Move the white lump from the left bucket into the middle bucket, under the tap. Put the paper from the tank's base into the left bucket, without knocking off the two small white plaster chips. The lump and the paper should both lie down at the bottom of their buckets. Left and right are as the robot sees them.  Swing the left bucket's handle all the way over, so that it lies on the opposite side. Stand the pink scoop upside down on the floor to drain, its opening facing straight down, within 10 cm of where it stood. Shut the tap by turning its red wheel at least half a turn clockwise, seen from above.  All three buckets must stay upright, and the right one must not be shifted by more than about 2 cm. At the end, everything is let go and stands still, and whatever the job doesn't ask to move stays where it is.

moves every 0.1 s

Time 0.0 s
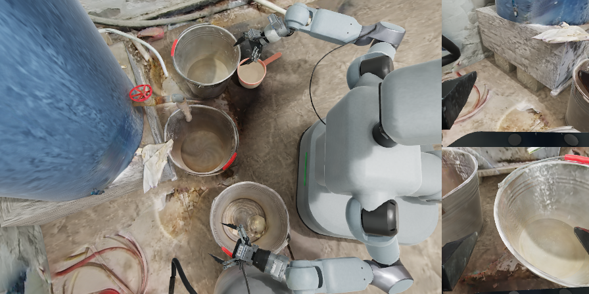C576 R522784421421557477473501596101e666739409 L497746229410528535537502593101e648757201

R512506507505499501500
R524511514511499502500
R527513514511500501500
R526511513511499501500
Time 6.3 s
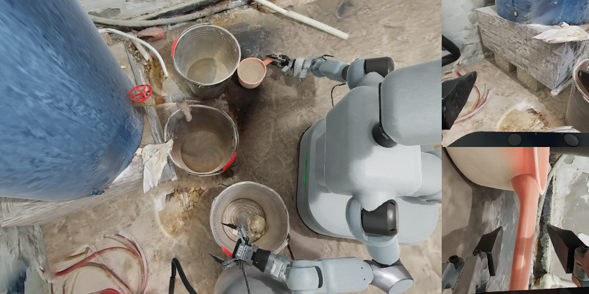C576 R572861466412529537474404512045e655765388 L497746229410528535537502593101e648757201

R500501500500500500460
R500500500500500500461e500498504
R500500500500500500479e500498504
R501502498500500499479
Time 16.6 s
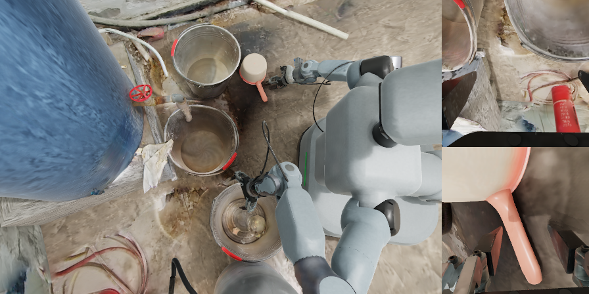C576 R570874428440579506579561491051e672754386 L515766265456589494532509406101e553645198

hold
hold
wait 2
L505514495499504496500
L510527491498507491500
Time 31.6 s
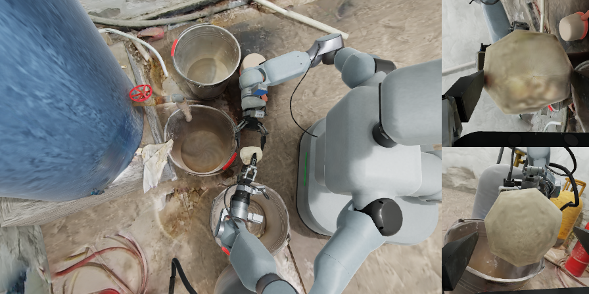C576 R534761305495498400407463505101e620757412 L532761304525517595474596489083e544673190

R501500493e498499501
R500500494e498499501
R500500493
R500500492
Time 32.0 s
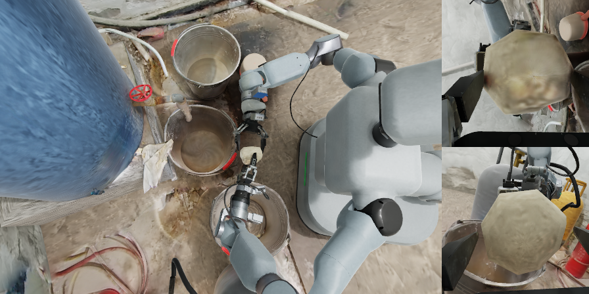C576 R534761303496497400407463505101e619758411 L532761304525517595474596489083e544673190

R501500492
R501500492
R500500494
R500500497500500500460
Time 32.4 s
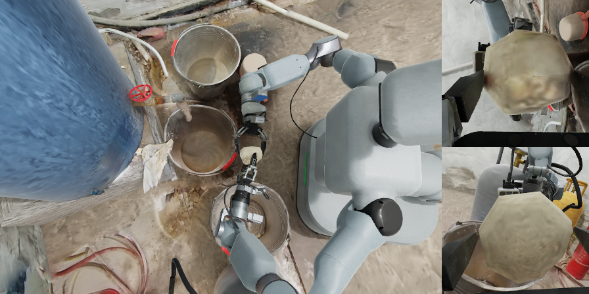C576 R534761300496497400407463505096e618759410 L532761304525517595474596489083e544673190

R500501499500500500460
R500501499500500499460
R500500499500501499460 L502501501
R500500499500501499460 L502501501
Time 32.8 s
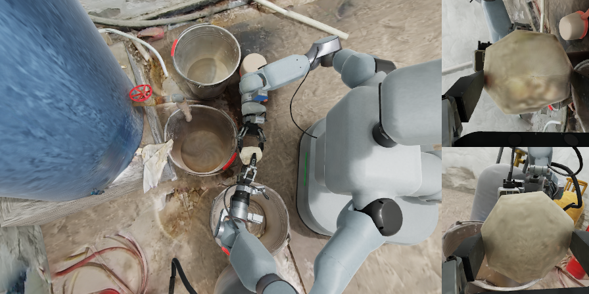C576 R534761300495498400407463505078e618759410 L532761304524517596474596489083e544673190

R500500500500500500460
L502501501
L502501500
L502501500
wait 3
L501501500500500500515
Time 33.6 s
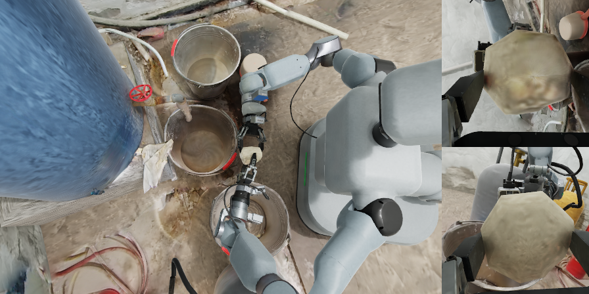C576 R534761300495498400407463505078e618759410 L532761304524517595474596489083e544673190

L501501501500500499515
L501501500500501499513
L499500499500500500505
L498501499
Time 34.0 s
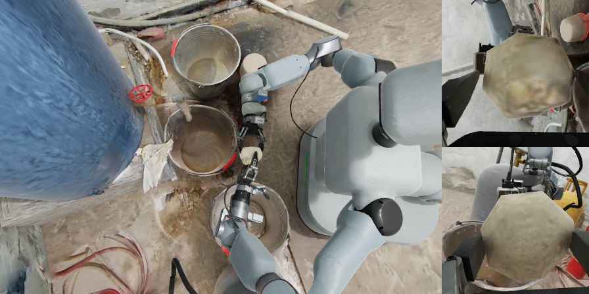C576 R534761300495498400407463505078e618759410 L533761304525517595475596490097e543673190

hold
hold
R499501512502500500490 L496497485
R497503525504501500490 L492495471
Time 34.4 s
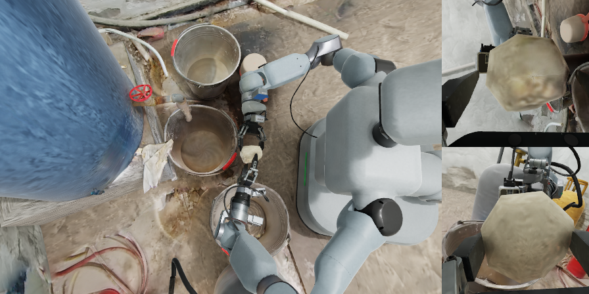C576 R534761303495499400407463505078e619757412 L532760301526516595475596490097e545672189

R496504527504501501490 L489496471
R494507518508502501490 L486499479495493500500
R490511512513503501490 L484501484491488500500
R486509509516503502490 L489500491492488499500
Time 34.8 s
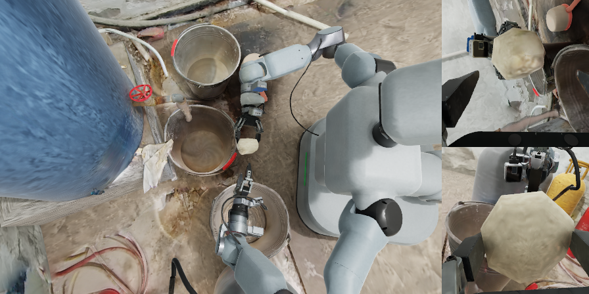C576 R530765310492514401407462502078e618752417 L526761292514525596477595479097e553668183

R484509507518503503490 L492500498493490499500
R484510507518503503490 L493502501492489499500
R485510506518503503490 L491502503491487499500
R484511506518503502490 L492503504491486499500
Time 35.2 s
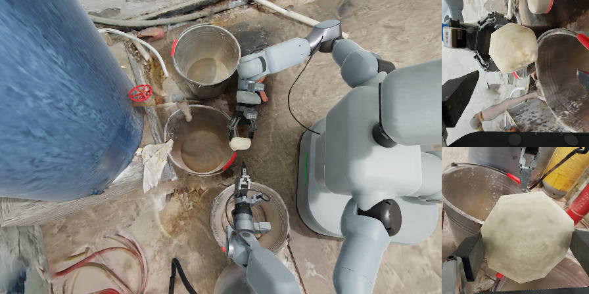C576 R523770314486539409408460497078e613747420 L520763292496537593484591462097e560663180

R484510506518502502490 L492503505490486499500
R484513506517502502490 L493503506490486499500
R484514504516502502490 L493503507490486499500
R483518503516502501490 L493504506490486498500
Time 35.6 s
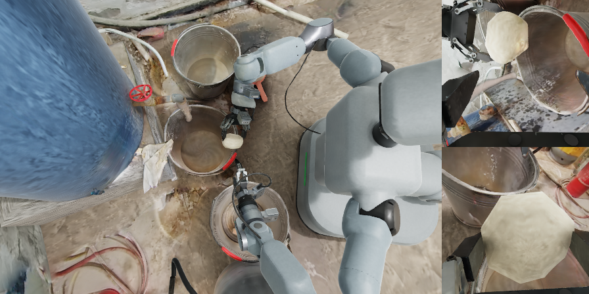C576 R516777317482561423409460490078e604746420 L515766292476552582496584446097e564657180

R480520504516502501490 L492502506490487498500
R478524504515502500490 L492500506492490498500
R477526504514502499490 L493499506493492499500
R478526503512501499490 L492500504494492499500
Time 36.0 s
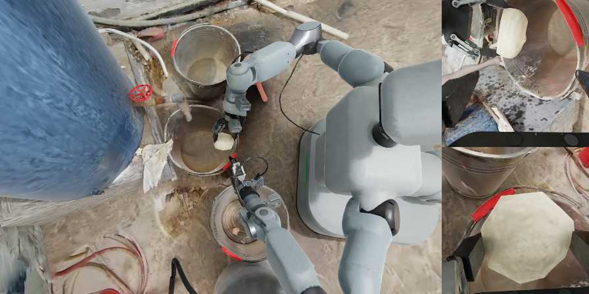C576 R507787319480576438409463484078e592746416 L511766293465562570508577437097e562652185

R479526503510501499490 L492500504495492498500
R479529503510502498490 L491501503495492497500
R478530503510502498490 L491500503495492498500
R486519502506501498490e481492495 L494499502496496499500
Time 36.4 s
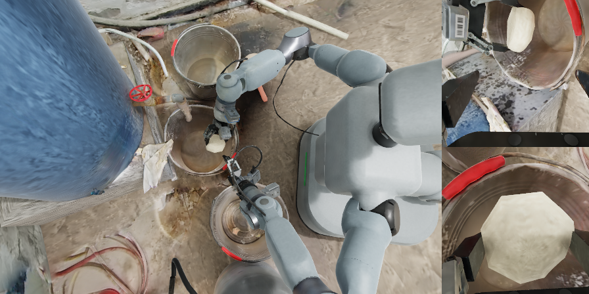C576 R499797320481584449408467481078e582747411 L507767294459568561519572433097e558650189

R486520503506501498490e481491495 L495500502497496498500
R480526506509501498490 L489499500496493497500e493498507
R478531504510501498490 L486498501495492497500
R485521504506501498490 L490498502497495499500
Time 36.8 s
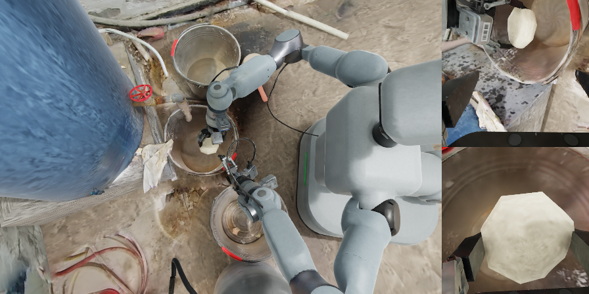C576 R491807321483589458407472478078e574745406 L503766294456573553528567431097e556648193

R489522505507503497490 L488498501497494498500
R487529507510503497490e480494487 L483499498495490495500
R488532505509503496490e478493485 L478495500495491496500
R491533511510505495490 L476494499496491495500
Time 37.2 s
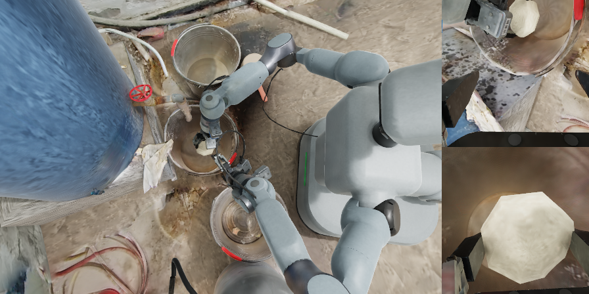C576 R487818323486594470405479479078e566744401 L497766293456580542542559431097e553645199

R494535513511506494490 L473493497496489494500
R498531510510504495490 L474492498497490495500
R500531511510505495490 L474492498497490495500
R502533513510506494490 L472492496497490493500
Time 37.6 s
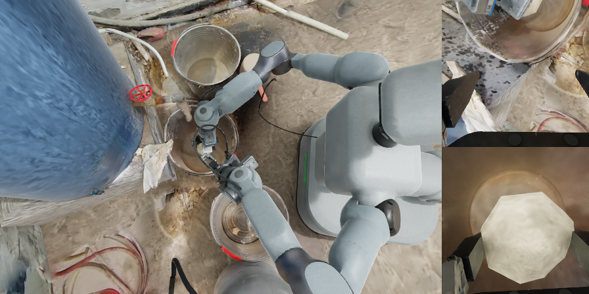C576 R486830327492598485402489483078e561744393 L488764291459586531558550436097e550643205

R503531511508505494490 L472491497498491494500
R502532512508502496490 L470490496499491495500
R501534512508500497490e491500484 L471491495499490493500
R503536510507500497490e492501483 L469490494499490493500
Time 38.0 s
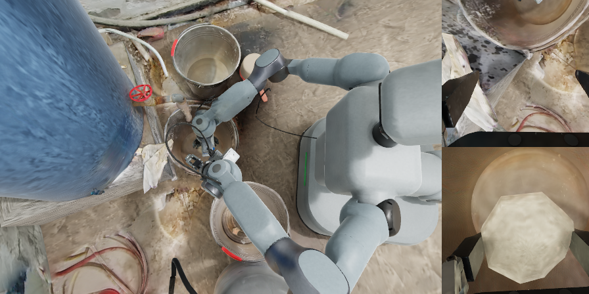C576 R487844330497600495401496485078e557746386 L478761289465591523571542443097e547642210

R500536511506496500490 L469489495499491494500
R500537510504493501490 L470490495499491493500
R503539509504492500490 L470490495499491493500
R503527507503495500490 L477492496499493496500
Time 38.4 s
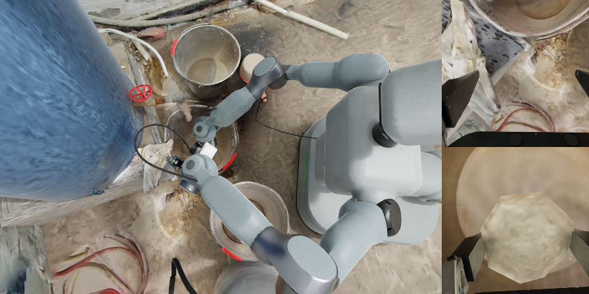C576 R487857333496600500403496475078e556748379 L468758287472595517581533452097e542643217

R502524505502497500490 L474491495499492495500
R500528505502496501490 L470490494499489491500e483511519
R503525504502496500490 L469490495500491494500
R504520504 L467491496499490495500
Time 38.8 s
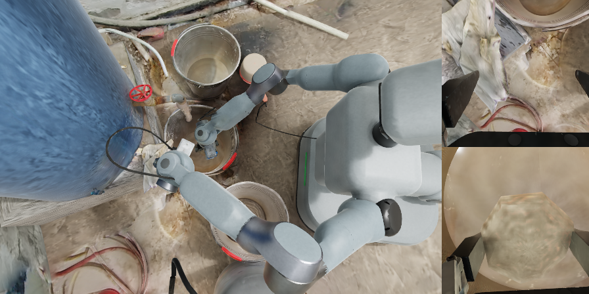C576 R486866334495600502405496470078e556751375 L459754285481597512590522462097e537647224

R500516503 L469494496498489492500
R501514502 L471495497499491495500
R502508503500500500524 L474500498498493497500
R502503502500500500524 L480504500497494497500
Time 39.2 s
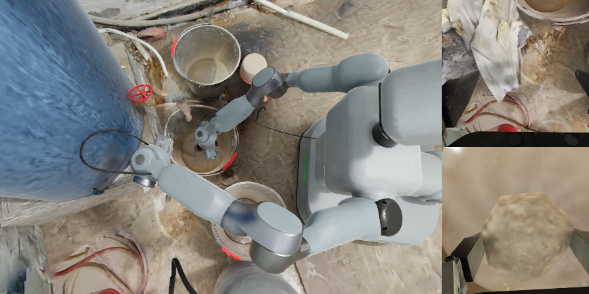C576 R486870334495600502405496470086e556752372 L450754285488599507595513472097e531653234

R502502502500500500521 L483506502497495498500e486520518
R502501500500500500508 L485505500498496498500e489519512
R502501500 L489504503499497498500
R501501501 L490503502498497499500
